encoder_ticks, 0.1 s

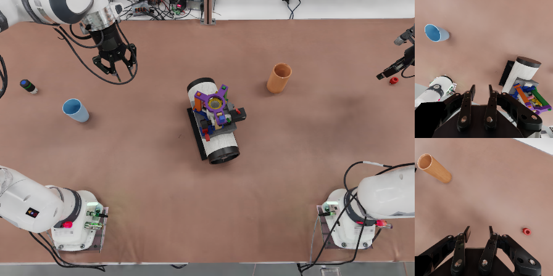R joints -1 6 -25 -126 23 129 -76, 508 -707 187, 8 23 -97, 61 -78 -13, 49. L joints -28 -5 3 -116 -13 97 -48, 402 289 340, -30 -11 -95, 46 -89 -4, 35. Camera -87 14 1038, 35 0 -94, -1 -100 0
2039,2122,1766,611,2308,3517,1182,49,1731,1989,2085,731,1897,3156,1504,35

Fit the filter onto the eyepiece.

2023,2213,1762,686,2317,3527,1199,48,1752,1948,2105,685,1924,3169,1531,36
